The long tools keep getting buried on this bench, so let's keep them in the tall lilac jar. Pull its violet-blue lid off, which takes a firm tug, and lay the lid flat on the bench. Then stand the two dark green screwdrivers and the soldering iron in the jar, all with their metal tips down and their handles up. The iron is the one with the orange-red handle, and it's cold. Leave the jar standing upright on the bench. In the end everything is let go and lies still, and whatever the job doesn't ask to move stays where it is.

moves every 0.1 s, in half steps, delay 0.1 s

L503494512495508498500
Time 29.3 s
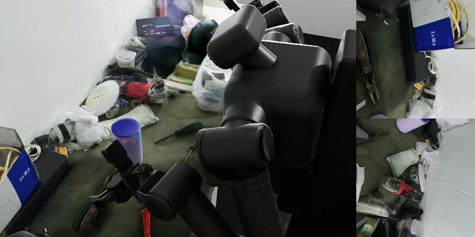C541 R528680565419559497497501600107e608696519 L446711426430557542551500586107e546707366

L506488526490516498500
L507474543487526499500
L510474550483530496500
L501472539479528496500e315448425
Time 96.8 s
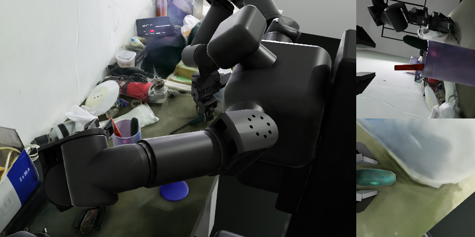C541 R527745540503598521552517416042e552629567 L447684463526511596405519524040e464622357

hold
hold
R500500500500500500460
R500500500500500500460
R500500500500500500470
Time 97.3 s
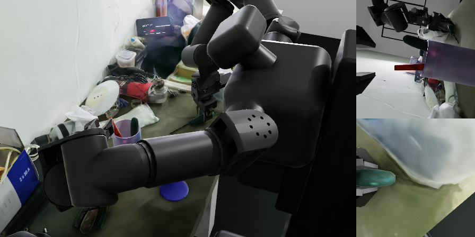C541 R527745540503598521552517416029e552629567 L447684463526511596405519524040e464622357

R500500500500500500472
R500500500500500500472
R500500500500500500472
R495476489
R489450479
R472420464496504500490
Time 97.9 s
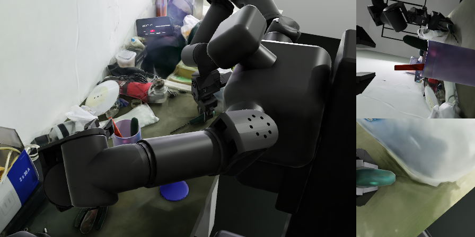C541 R527742538504598521552516416028e552628567 L447684463526511596405519524040e464622357

R467406457492508497490
R462420466485516495490
R464442476480524493490
R466452486479528491490
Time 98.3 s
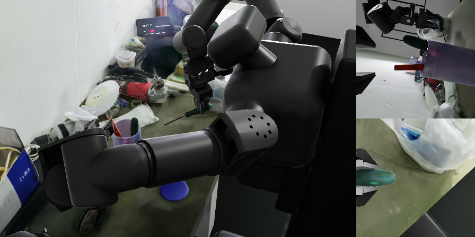C541 R524728531510599514546508412028e551620565 L447684463526511596405519524040e464622357

R470456484478528489490
R470458484478528489490
R472458484476530490490
R472458484476530490490
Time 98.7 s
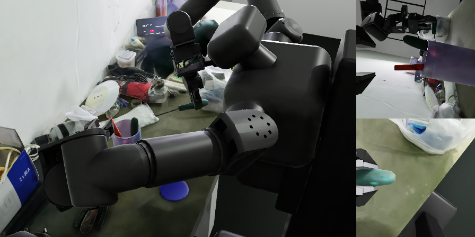C541 R518718526520597491524486404028e550616564 L447684463526511596405519524040e464622357

R472458484478528489490
R472458484478528489490
R474458485478528489490
R476460484478530488490
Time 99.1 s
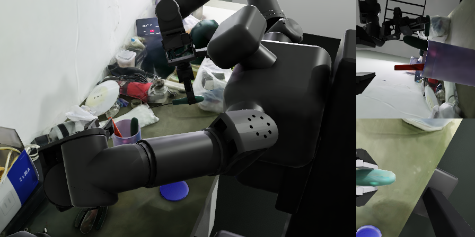C541 R514710522524593472505470405028e549615563 L447684463526511596405519524040e464622357

R476460484478530488490
R474460485478528488490
R474462485476528488490
R474464485476528488490
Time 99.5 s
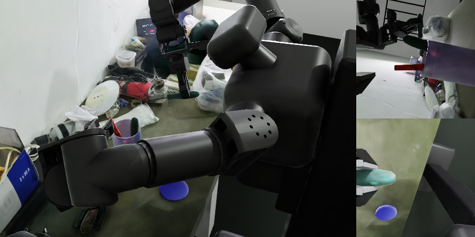C541 R508701517524582449479453414028e547613562 L447684463526511596405519524040e464622357

R477466486478528488490e488490492
R476466484478528488490e485488491
R475466487479528487490
R475468487477528486490
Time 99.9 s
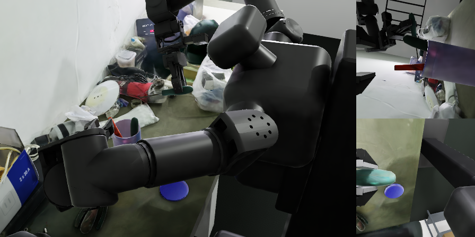C541 R503693513518570431459441430028e545612561 L447684463526511596405519524040e464622357

R474468485477528486490
R475472487477528486490
R475472487478528488490
R473474487478530488490
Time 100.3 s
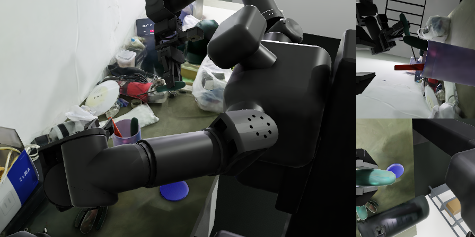C541 R497686509508554417440436452028e543612560 L447684463526511596405519524040e464622357

R474472485477528486490
R474472485477526486490
R474474485477528486490e506504504
R474476485477528486490e514506507
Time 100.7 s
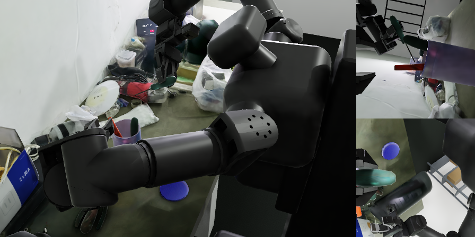C541 R490680506494539408427436477028e542611559 L447684463526511596405519524040e464622357

R476474484475528487490
R473474483475528487490
R472476484475528487490
R472478484477526486490
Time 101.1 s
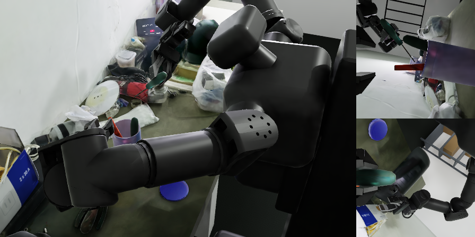C541 R485675503479525405420441502028e543612560 L447684463526511596405519524040e464622357

R472478484477526486490e524506512
R475480487478524489490e530510516
R479478487479522491490
R478480488482518492490
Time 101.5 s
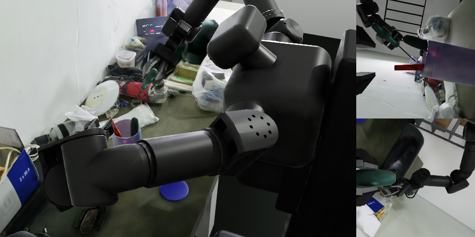C541 R478671500461511408417452529028e546613562 L447684463526511596405519524040e464622357

R480484489484518492490
R478486489484520492490e516506508
R480484489484518492490e516508508
R478478489482518492490
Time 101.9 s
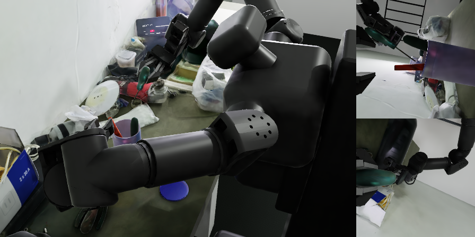C541 R473668498449504414420461545028e547613562 L447684463526511596405519524040e464622357

R478480488482518492490
R478482489482518492490
R478484489482518492490
R478486489484518492490
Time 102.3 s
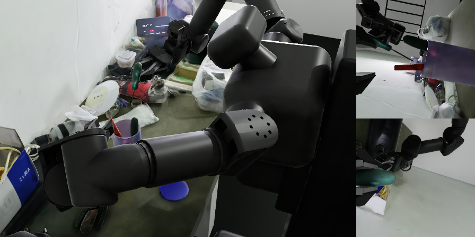C541 R468665496438497422425472560028e548614563 L447684463526511596405519524040e464622357

R480486489484518492490
R490490491490510496490
R492490490490508496490
R486488493489512494490
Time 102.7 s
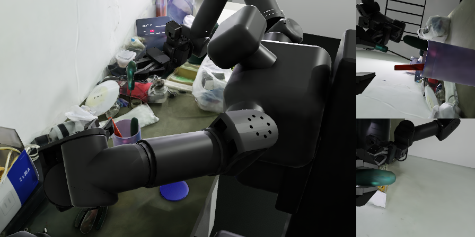C541 R464662495430493429431481570028e548614563 L447684463526511596405519524040e464622357

R487488490488512492490
R487490490489510494490
R490490491492508497490
R492492492492508497490
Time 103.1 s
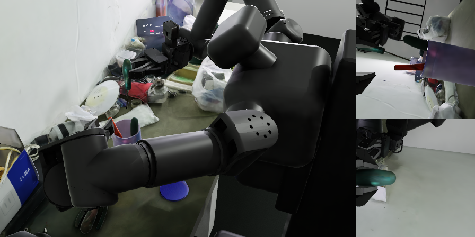C541 R462661494424491435436489576028e547614562 L447684463526511596405519524040e464622357

R491492493492508497490
R491494493492506497490
R492494492492506497490
R493494494492506497490
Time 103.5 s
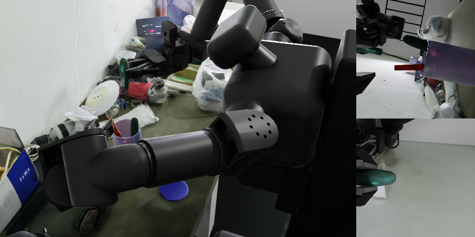C541 R459660493420490441441495581028e546615562 L447684463526511596405519524040e464622357

R493494494494506496490
R494494496495506498490
R495492493495504498490
R498496494
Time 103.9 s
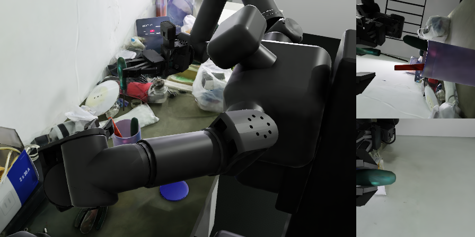C541 R458659493417489445445498583028e545615562 L447684463526511596405519524040e464622357

R498496494497502499490
R497496497495504498490
R498496494495504498490
R497496497
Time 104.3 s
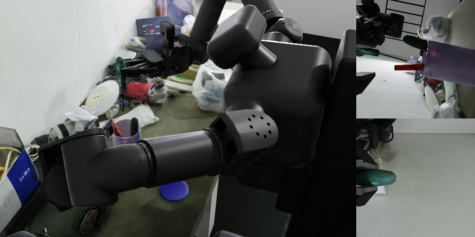C541 R457658492416489448447502585028e544615562 L447684463526511596405519524040e464622357

R498496494497502499490
R496496495497502497490
R498496494495502498490
R498494494496502500490
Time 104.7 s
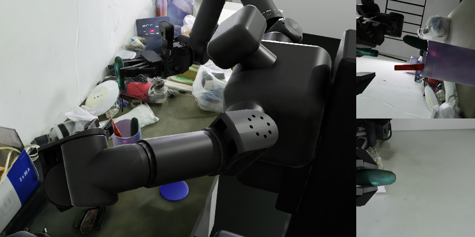C541 R456658492414489450449504586028e544615561 L447684463526511596405519524040e464622357

R498496494497504499490
R496496495497504499490
R498496494496502500490
R498496496
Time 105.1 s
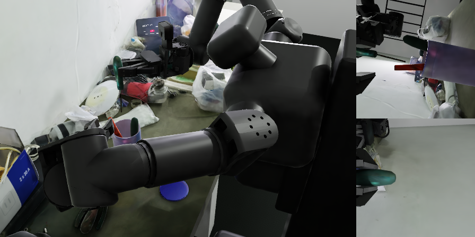C541 R455657492413489452451506587028e543616561 L447684463526511596405519524040e464622357

R499496498
hold
R501496497
R501496497
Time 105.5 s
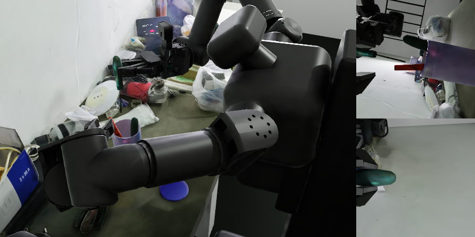C541 R455657492413488453452507587028e542616561 L447684463526511596405519524040e464622357

R501496497
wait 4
R500512500498500496490
R499524503500500494490
R501534502500500494490
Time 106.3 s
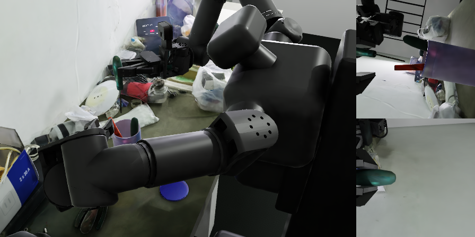C541 R455658491413489452452508587028e542616561 L447684463526511596405519524040e464622357

R500532504
R499532503500500496490
R498532501
R500534500
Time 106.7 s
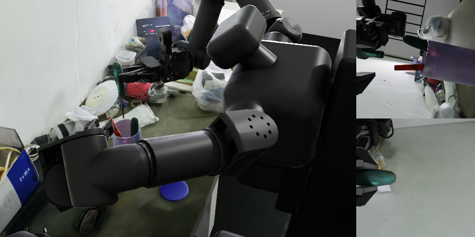C541 R455663491413491452452510587028e541619561 L447684463526511596405519524040e464622357

R500534500
R500534500
R500534500
R501528502
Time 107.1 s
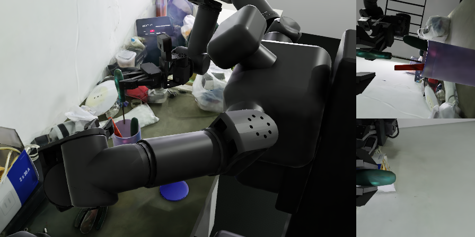C541 R455670491413491452452510587028e538624561 L447684463526511596405519524040e464622357

R500528500
R500530500
R500534500
R500534500
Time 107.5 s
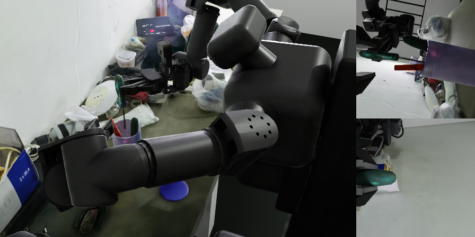C541 R455674491413491452451510587028e536628560 L447684463526511596405519524040e464622357

R499534498
R499534498
R502532499
R502532499
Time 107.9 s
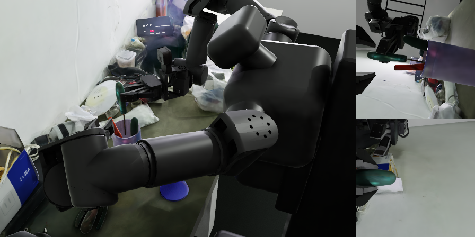C541 R455680490413492452452510587028e534633560 L447684463526511596405519524040e464622357

R500534500
R500534500
R502534499
R502534499
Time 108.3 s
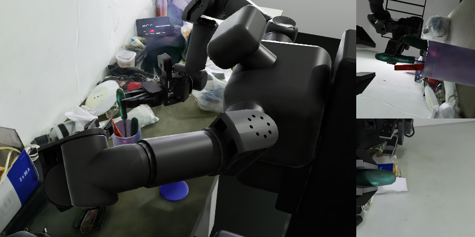C541 R455686490413492452452510587028e533638559 L447684463526511596405519524040e464622357

R502532499
R500530500
R500522500
R502520499
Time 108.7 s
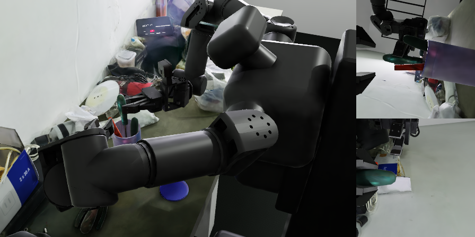C541 R455692490413492452452510587028e532643558 L447684463526511596405519524040e464622357

R502520499
R500522500
R500520500
R502518499
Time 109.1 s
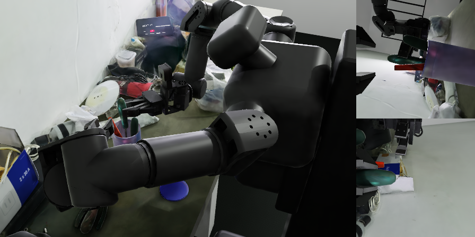C541 R455695489413492452452510587028e531646557 L447684463526511596405519524040e464622357

R502516499
R500516500
R500514500
R500514500
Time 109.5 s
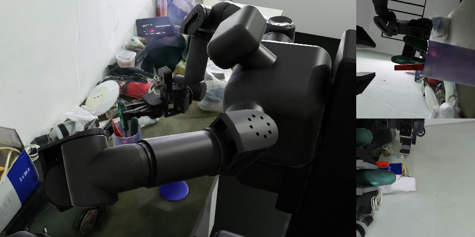C541 R456698489412492452452510587028e531649556 L447684463526511596405519524040e464622357

R500512500
R502510499e510510504
R503510501e510510504
R502510504
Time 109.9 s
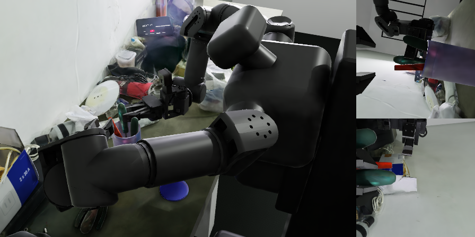C541 R455699489413492452451510587028e531650556 L447684463526511596405519524040e464622357

R501510502
R501508502
R502508499
R502508499
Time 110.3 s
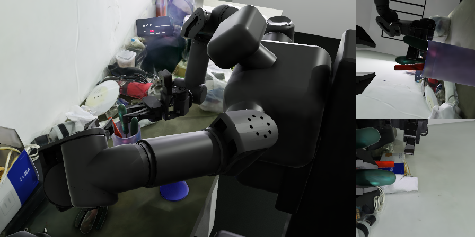C541 R455700489412492452452510587028e531651556 L447684463526511596405519524040e464622357

R500508500
R501508502
R501508502
R502508499
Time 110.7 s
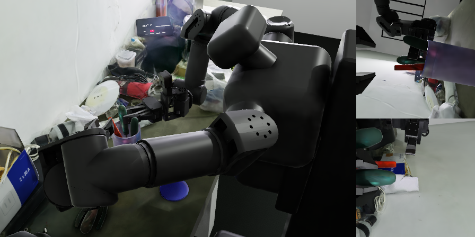C541 R456701489412492452452510587028e531652556 L447684463526511596405519524040e464622357

R502508499
R500508500
R501508502
R500506500
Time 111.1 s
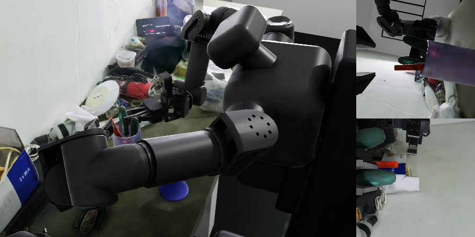C541 R456702489412492452452510587028e531653555 L447684463526511596405519524040e464622357

R500504500
Re509502505
Re509502505
R502504504
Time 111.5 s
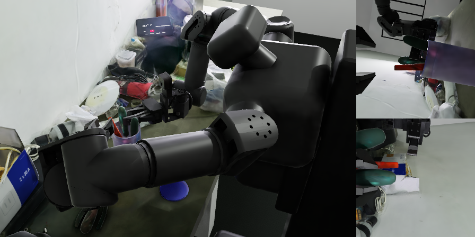C541 R455703488413491452451510587028e531654555 L447684463526511596405519524040e464622357

hold
hold
hold
hold
hold
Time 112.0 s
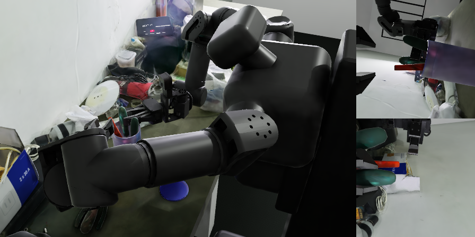C541 R456703489412492452452510587028e532654556 L447684463526511596405519524040e464622357

hold
R500498500499500498514
R500498500499500498513
R501498502500500500511
hold
R515480509
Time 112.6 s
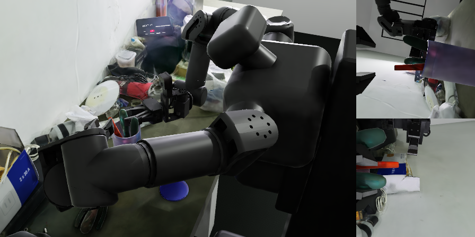C541 R456703489413492452452510587039e533653556 L447684463526511596405519524040e464622357

R529460518
R543434526
R551422529
R546426527
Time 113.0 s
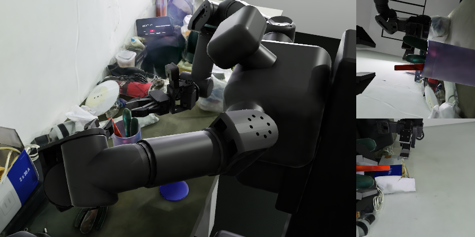C541 R461696492413492452451510587039e537647560 L447684463526511596405519524040e464622357

R538438523
R521466513
R506486504
R501498497
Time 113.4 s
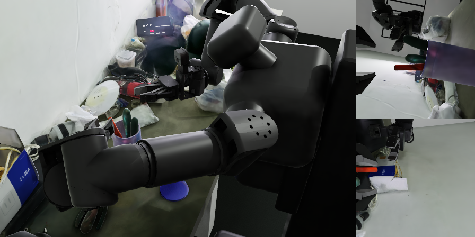C541 R469684496412492453452510587039e547637566 L447684463526511596405519524040e464622357

hold
hold
hold
hold
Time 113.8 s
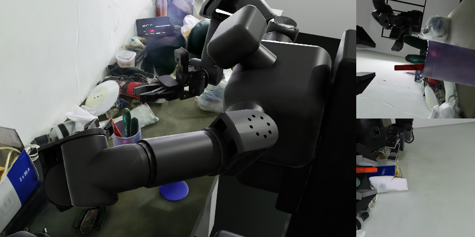C541 R469684496412492453452510587039e547637566 L447684463526511596405519524040e464622357

hold
hold
hold
hold
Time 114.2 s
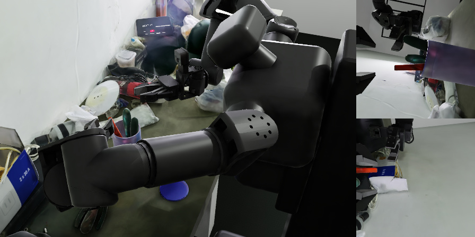C541 R469684496412492452452510587039e547637566 L447684463526511596405519524040e464622357

hold
hold
hold
hold
